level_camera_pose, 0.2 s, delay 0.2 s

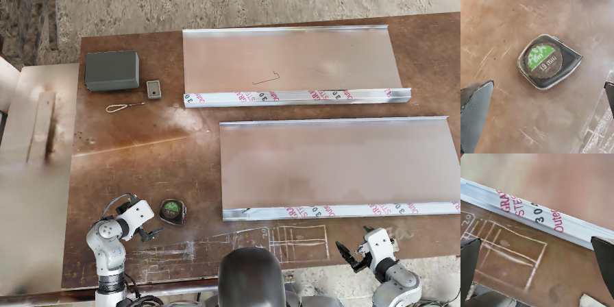R 317 929 148, -39 59 71, 90 6 44, 82. L -214 988 215, 51 74 44, 55 11 -83, 82. Camera 1126, 0 93 38, 100 0 0
R579732287461559571590506544082 L447747304551574544555511417082

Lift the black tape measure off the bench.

L452758310549586510507508401082
